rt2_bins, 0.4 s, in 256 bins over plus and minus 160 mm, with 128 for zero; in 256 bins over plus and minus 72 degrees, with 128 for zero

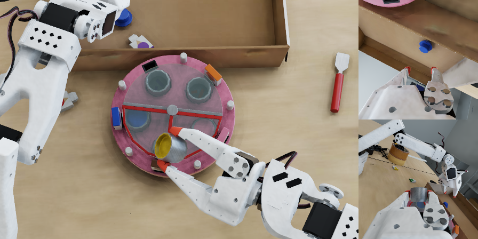R 112 -13 117, 50 86 -11, 79 -40 47, 28. L 336 57 66, 66 -27 -70, -9 89 -44, 33. Camera -120 -2 700, 42 -3 -91, -4 -100 1

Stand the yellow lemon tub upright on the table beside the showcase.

0 128 128 128 128 128 128 218 58 133 158 123 115 118 163
